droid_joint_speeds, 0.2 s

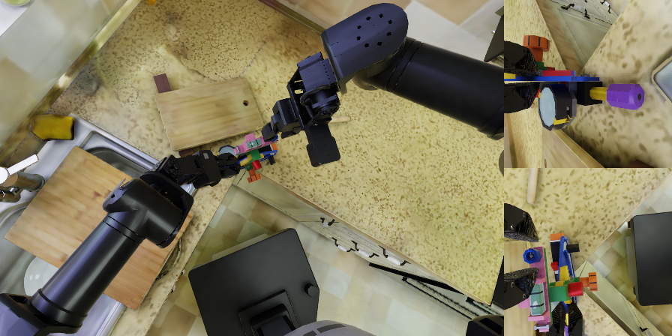R joints 65 -157 -47 -67 -7 -51 53, 503 -140 173, -3 7 -100, 9 99 7, 35. L joints -74 36 -90 -86 -133 -24 37, 485 -32 83, 2 -70 -71, 100 2 0, 6. Camera 363 79 799, 13 -20 -97, -36 -92 14

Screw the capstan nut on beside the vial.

[0.16, -0.17, -0.27, 0.49, 0.91, -0.91, -0.61, 0.61, 0.00, 0.00, 0.00, 0.00, 0.00, 0.00, 0.00, 1.00]
